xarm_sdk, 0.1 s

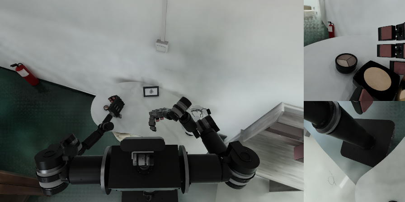R 306 -65 369, -22 78 -59, 24 -54 -80, 117, tips -36 85 167, 68 209 225, 64 237 201, 66 254 167. L 653 349 27, 26 -21 -94, -95 -24 -21, 57, tips -27 -97 157, -5 -168 177, -31 -177 144, -31 -193 115. Camera -117 -38 1552, 48 0 -88, -1 -100 -1
right.set_servo_cartesian([306.5, -64.9, 368.9, -126.2, -4.0, 18.4])
right.set_gripper_position(850)
right.move_thumb(-36.0, 84.7, 167.5)
right.move_index(68.0, 208.7, 225.5)
right.move_middle(63.8, 236.6, 201.0)
right.move_ring(66.4, 254.5, 167.4)
left.set_servo_cartesian([653.4, 349.0, 26.6, -167.4, -15.3, -79.3])
left.set_gripper_position(394)
left.move_thumb(-26.9, -97.1, 157.0)
left.move_index(-4.7, -168.3, 176.9)
left.move_middle(-31.1, -176.9, 144.1)
left.move_ring(-31.1, -193.2, 114.9)

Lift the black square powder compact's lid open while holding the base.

right.set_servo_cartesian([306.7, -64.8, 369.1, -126.2, -4.0, 18.4])
right.set_gripper_position(848)
right.move_thumb(-35.1, 84.9, 167.7)
right.move_ring(67.1, 254.5, 167.3)
left.set_servo_cartesian([653.5, 349.1, 26.9, -167.3, -15.3, -79.4])
left.set_gripper_position(388)
left.move_index(-4.5, -168.4, 176.9)
left.move_middle(-31.2, -176.8, 144.1)
left.move_ring(-31.0, -193.3, 115.0)
